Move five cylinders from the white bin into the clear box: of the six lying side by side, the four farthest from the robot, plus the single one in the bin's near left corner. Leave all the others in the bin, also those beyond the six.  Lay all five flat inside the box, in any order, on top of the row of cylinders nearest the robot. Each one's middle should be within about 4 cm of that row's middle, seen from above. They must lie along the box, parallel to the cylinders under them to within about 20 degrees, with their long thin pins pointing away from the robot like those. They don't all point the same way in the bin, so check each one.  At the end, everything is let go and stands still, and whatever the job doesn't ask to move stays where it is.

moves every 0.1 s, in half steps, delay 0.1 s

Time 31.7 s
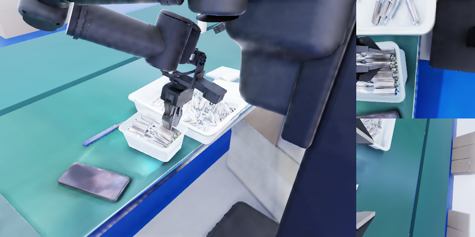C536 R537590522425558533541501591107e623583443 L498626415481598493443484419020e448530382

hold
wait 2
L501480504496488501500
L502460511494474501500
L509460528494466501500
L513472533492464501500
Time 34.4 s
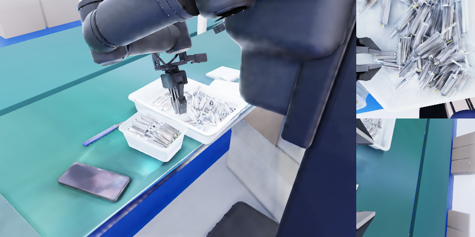C536 R537590522425558533541501591107e623583443 L507633442522590462545456422019e466555398

L504510503500496498500
L504510503500494498500
L502510502498494498500
L502506502
hold
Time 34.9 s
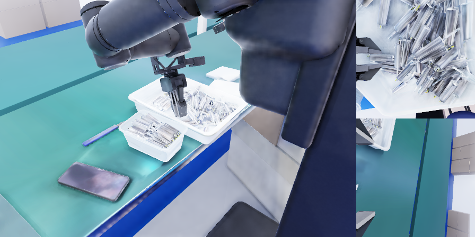C536 R537590522425558533541501591107e623583443 L507636442524589462548455425019e467557397

hold
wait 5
L501510496500504500500
L501522492500508500500
L502526490
L504522490
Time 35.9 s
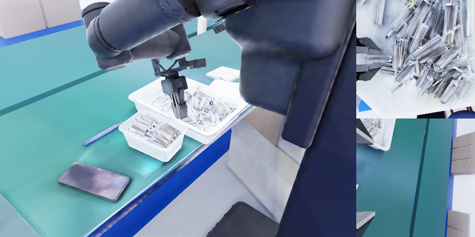C536 R537590522425558533541501591107e623583443 L508638442524589462545455423019e468557397

L503516492
L503514492
L501508496
L499506496
L498502498500500500481
